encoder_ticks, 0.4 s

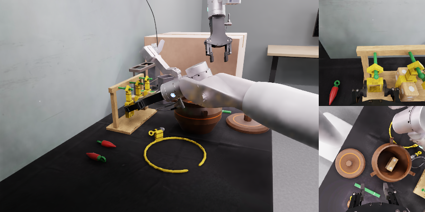R joints 119 25 -129 -75 54 -1 73, 439 -90 233, -19 32 -93, 85 53 0, 42. L joints -37 9 43 -68 -43 21 38, 670 109 90, 90 3 -43, 4 -100 0, 34. Camera 275 695 364, 42 -83 -37, -90 -44 -2
3399,2335,584,1195,2657,2035,2876,42,1627,2152,2538,1279,1558,2291,2477,34

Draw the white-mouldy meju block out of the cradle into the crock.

3399,2335,584,1195,2657,2035,2876,43,1616,2145,2539,1303,1559,2285,2466,29
